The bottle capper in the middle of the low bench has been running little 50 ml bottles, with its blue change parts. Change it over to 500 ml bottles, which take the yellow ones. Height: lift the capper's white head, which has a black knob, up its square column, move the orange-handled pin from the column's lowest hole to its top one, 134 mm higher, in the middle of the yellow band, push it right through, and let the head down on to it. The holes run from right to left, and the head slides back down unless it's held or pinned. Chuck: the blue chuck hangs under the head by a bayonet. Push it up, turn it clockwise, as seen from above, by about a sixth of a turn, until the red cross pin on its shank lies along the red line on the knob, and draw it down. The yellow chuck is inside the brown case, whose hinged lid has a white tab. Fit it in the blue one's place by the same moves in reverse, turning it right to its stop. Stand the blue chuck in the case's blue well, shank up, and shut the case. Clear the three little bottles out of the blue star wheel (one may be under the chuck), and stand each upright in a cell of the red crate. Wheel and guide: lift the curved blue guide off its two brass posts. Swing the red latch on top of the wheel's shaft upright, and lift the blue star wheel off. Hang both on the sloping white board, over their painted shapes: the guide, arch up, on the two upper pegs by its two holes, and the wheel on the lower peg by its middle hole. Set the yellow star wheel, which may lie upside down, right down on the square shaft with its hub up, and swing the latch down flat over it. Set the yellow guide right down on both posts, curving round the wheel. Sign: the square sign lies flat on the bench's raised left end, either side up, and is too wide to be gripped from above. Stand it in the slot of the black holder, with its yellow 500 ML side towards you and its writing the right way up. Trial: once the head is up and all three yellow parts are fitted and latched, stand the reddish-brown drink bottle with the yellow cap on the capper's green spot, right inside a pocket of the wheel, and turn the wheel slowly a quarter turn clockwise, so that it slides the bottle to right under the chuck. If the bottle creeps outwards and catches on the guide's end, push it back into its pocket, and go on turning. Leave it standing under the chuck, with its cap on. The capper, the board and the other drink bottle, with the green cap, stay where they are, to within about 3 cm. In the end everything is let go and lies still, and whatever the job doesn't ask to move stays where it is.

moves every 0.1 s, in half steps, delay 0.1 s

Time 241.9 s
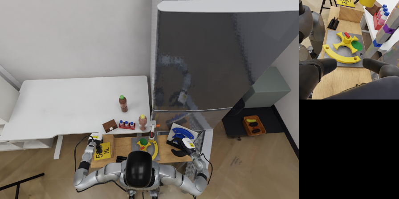C558 R548796337416553510496475597045e568749267 L413817343514597482492519598052e413744275

L499512484494500500500
L501510484
L499510486
L499510486
L496484496496498498500
L490458507498496500500
L474442509498482496500
L461430524504470494500
L449442519504460492500
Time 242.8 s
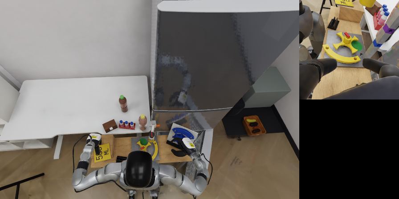C558 R548796337416553510496475597045e568749267 L410813340515596477487525596052e412742275

L442458507502458492500
L442472497500456492500
L442476493500454492500
L447480491499454490500
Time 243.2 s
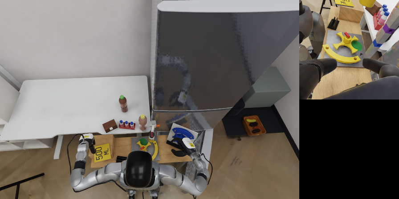C558 R548796337416553510496475597045e568749267 L402809338525594478466530589052e412740274

L449484489497454490500
L453486485497456488487
L457490482497456486487
L461490482499456486495
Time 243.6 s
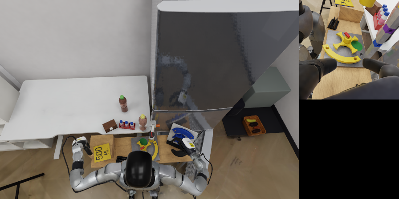C558 R548796337416553510496475597045e568749267 L395808332538591480447538576042e412739274

L467492482499456486500
L471494480499456486500
L475496479499456484500
L479500477499456484500
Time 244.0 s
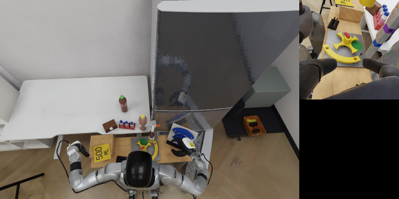C558 R548796337416553510496475597046e568749267 L391808327550586488434547559038e412739274

L481502477499456482500
L487502479499456482500
L489502479499456482500
L495504480499458480500
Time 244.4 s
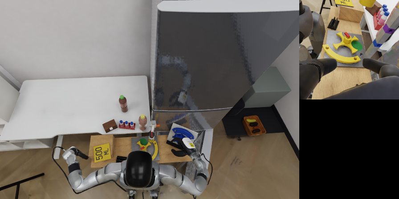C558 R548796337416553510496475597046e568749267 L390810321561579499428557540038e412740273

L495504480499458480500
L499506480499458478500
L501506482499458478500
L505508486501460478500
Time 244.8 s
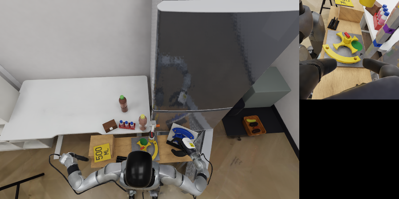C558 R548796337416553510496475597046e568749267 L391811316570570513429568521038e412742273

L507508486501460478500e506518500
L509508487501460478500
L507508488499460478500
L503510486497460480500
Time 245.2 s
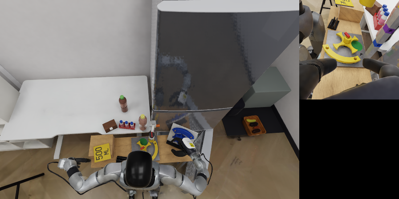C558 R548796337416553510496475597046e568749267 L395813314576558530438578506038e414745273

L509510489501460478500
L514510493503460476500
L516510497503462474500
L514510497501462474500
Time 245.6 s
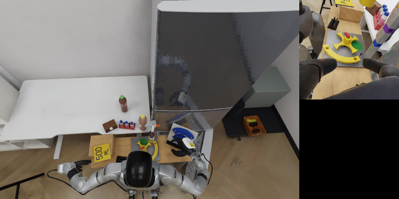C558 R548796337416553510496475597046e568749267 L398815312575547547450586493038e415747272

L516512497503462474500
L516514499503462474500
L514514503503462474500
L510512503503466476500
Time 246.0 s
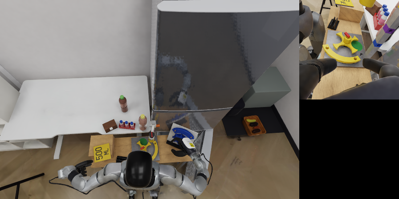C558 R548796337416553510496475597046e568749267 L402816312569534564468594486038e416750273

L510512501503468478500
L508512500501474482500
L508512502501476484500
L510512501501476482500
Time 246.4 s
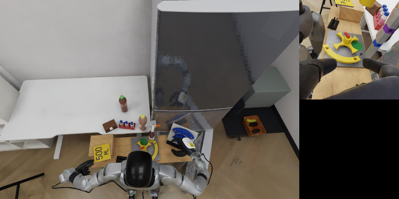C558 R548796337416553510496475597046e568749267 L404818313561523576483597484038e417752274

L510512501501476482500
L504510498499484490500
L500506496498492496500
L500504496
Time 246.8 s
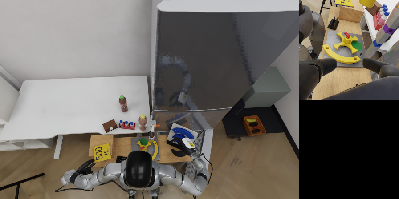C558 R548796337416553510496475597046e568749267 L405819314553516583493599485038e417754276

L498504496
L498504496
L498504496
L500504496
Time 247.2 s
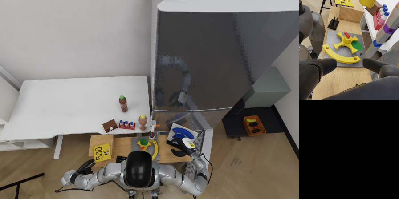C558 R548796337416553510496475597046e568749267 L405819314553516584494599485038e417754275

hold
hold
hold
hold
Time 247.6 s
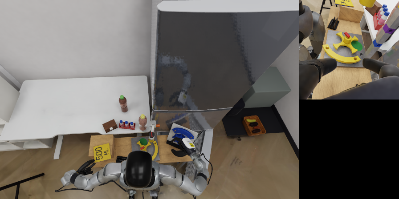C558 R548796337416553510496475597046e568749267 L405819314553517583494598484038e417754275

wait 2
L511500509
L521502517
L525500525502498500500
L517498523
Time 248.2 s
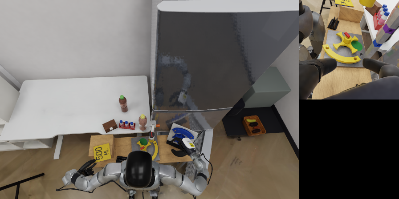C558 R548796337416553510496475597046e568749267 L408820315553518583493598482038e418754273

L511496521
L507496520
L509498518
L509498518
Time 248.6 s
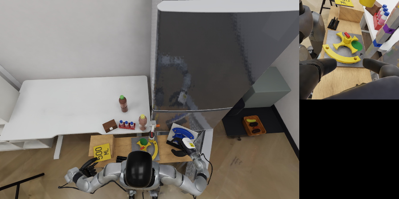C558 R548796337416553510496475597046e568749267 L410820318553518583493598483038e420756272

L509498522
L507498522
L503498516
L501496510
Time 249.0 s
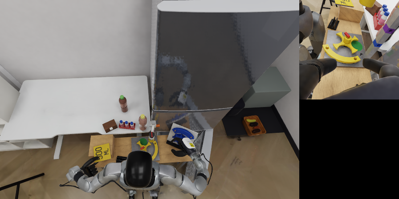C558 R548796337416553510496475597046e568749267 L411820320553519583493598482038e420757272

L500496506
L500496506
L500496506504498500464
L498498504502498500464
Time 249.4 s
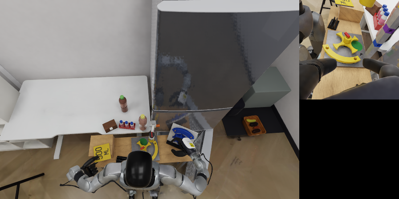C558 R548796337416553510496475597046e568749267 L412820320553518583493598483025e420757272

L500500502502498500492
L500498502
hold
hold
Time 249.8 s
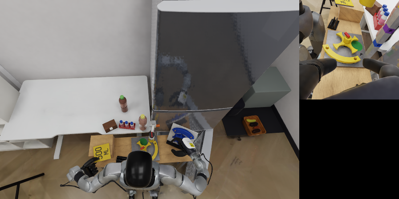C558 R548796337416553510496475597046e568749267 L412820321552517584494598484005e421757272

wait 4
L500478500
L500454500
L508450504509512510500
L517454511519522517500
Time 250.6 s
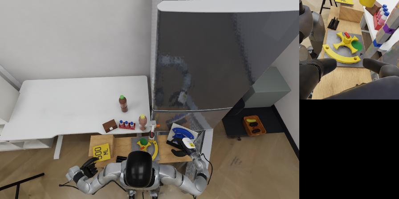C558 R548796337416553510496475597046e568749267 L412816320552518584493598483005e421756269

L523470513525528525500
L523480513527530527500
L521486511528530529500
L519486509526530531500
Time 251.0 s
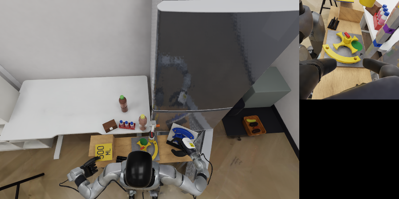C558 R548796337416553510496475597046e568749267 L416812321562514577480598498005e424756263

L518488505526530531500
L516488507524530531500
L516490507526530531500
L516490505526530531500
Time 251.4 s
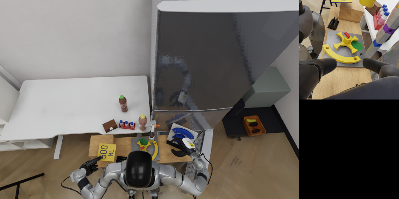C558 R548796337416553510496475597046e568749267 L420810321573514567467593516005e428757259

L520490505526530531500
L520490505524532531500
L522492505524532531500
L522492505526532531500
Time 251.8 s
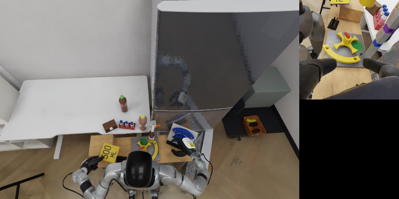C558 R548796337416553510496475597046e568749267 L423809322581518556457583536005e431757256

L524492505526530529500
L524490505526530529500
L524490505526530529500
L524490505526532531500
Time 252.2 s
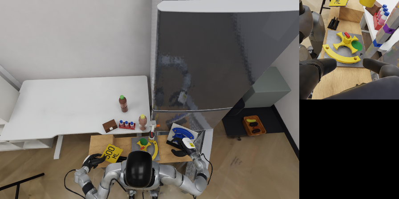C558 R548796337416553510496475597046e568749267 L427807323586523545453569554005e434758254

L524490505526532531500
L526490505526530529500
L526490505526530529500
L524490505526530529500
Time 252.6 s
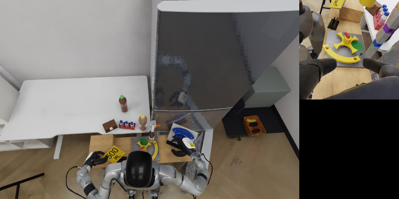C558 R548796337416553510496475597046e568749267 L431806323589532533455553572005e436758253

L524490505526530529500
L526490505525528527500
L528488504525528527500
L528488504527530527500
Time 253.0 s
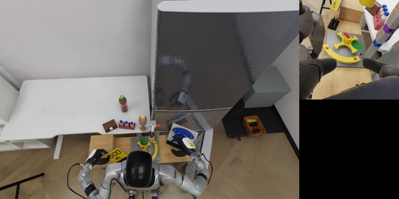C558 R548796337416553510496475597046e568749267 L435804324588543522461535585005e437759252

L528488504527530527500
L528488504527530527500
L528488506527530527500
L529486508527530527500
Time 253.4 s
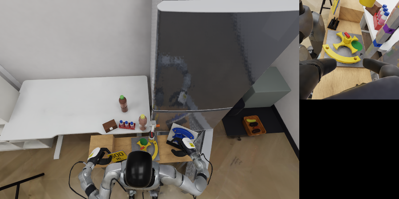C558 R548796337416553510496475597046e568749267 L439803324583554513473518595005e438759253

L529486508527528525500
L529484508529528524500
L518486507521518517500
L514494507517512511500
